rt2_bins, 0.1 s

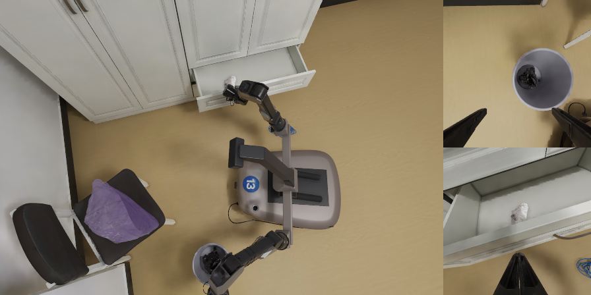R 218 -502 436, 19 -51 -84, -98 -7 -17, 0. L 237 575 379, 2 -7 -100, 25 -96 7, 95. Camera 250 305 1859, 2 -31 -95, -100 -5 0

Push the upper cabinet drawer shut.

0 131 121 127 125 127 128 255 128 128 128 128 128 128 0
